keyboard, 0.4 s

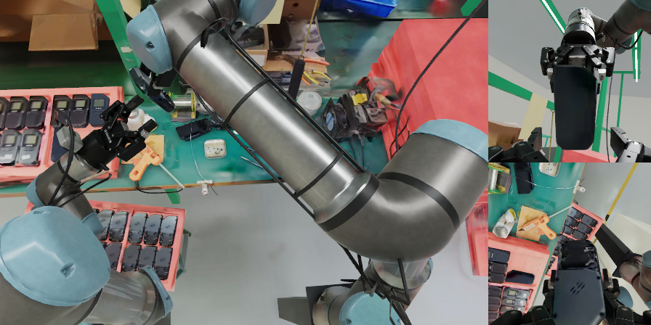R -164 572 408, -39 86 -33, 42 -16 -90, 57. L -179 640 383, 77 -34 53, 49 -22 -85, 80. Camera 1035, 5 92 38, 100 -5 0

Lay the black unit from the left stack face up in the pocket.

R> x40 L> d19 r19 w16 x10
